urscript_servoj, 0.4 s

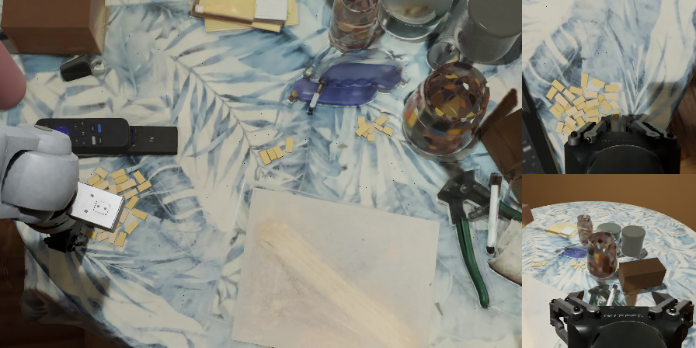R joints -121 72 70 136 20 -31 -37, 306 -330 186, 80 23 -56, 28 -96 1, 102. L joints 138 51 -48 -108 -39 21 23, 351 279 12, 0 1 -100, -96 29 0, 19. Camera 136 31 1041, 29 0 -96, 1 -100 0
servoj([-2.1054, 1.2586, 1.2304, 2.3723, 0.3568, -0.5464, -0.6414]) # right
rq_move(0) # right
servoj([2.4017, 0.8860, -0.8311, -1.8788, -0.6849, 0.3696, 0.4077]) # left
rq_move(208) # left

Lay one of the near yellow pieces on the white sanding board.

servoj([2.4032, 0.8833, -0.8299, -1.8779, -0.6841, 0.3612, 0.4045]) # left
rq_move(255) # left
